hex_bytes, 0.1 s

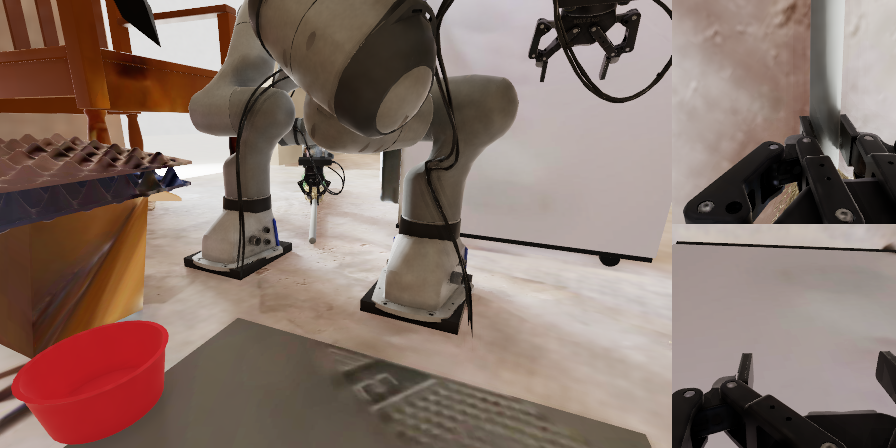R 430 -70 687, 20 88 42, -91 0 42, 87. L -86 318 1367, 1 99 -15, -100 0 -4, 22. Camera 333, 0 29 96, 100 0 0

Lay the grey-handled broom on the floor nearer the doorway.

8008008008008008000127AA7F37A77F67FA84BFFF
